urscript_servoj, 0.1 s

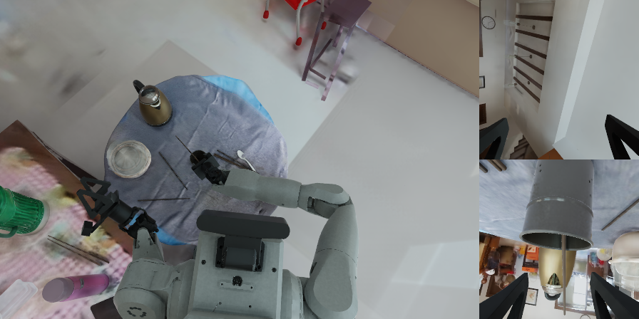R joints -52 -19 94 95 109 24 39, 505 212 143, 57 51 -64, -72 69 -10, 58. L joints -34 -2 22 -156 89 -38 9, 232 436 619, 37 66 66, -52 -44 73, 89. Camera 70 9 1403, 34 2 -94, 10 -100 2
servoj([-0.9011, -0.3320, 1.6363, 1.6505, 1.9041, 0.4113, 0.6793]) # right
rq_move(91) # right
servoj([-0.5958, -0.0358, 0.3871, -2.7193, 1.5587, -0.6615, 0.1514]) # left
rq_move(3) # left

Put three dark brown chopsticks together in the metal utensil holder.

servoj([-0.9440, -0.4217, 1.6144, 1.6872, 1.8678, 0.5919, 0.5240]) # right
rq_move(88) # right
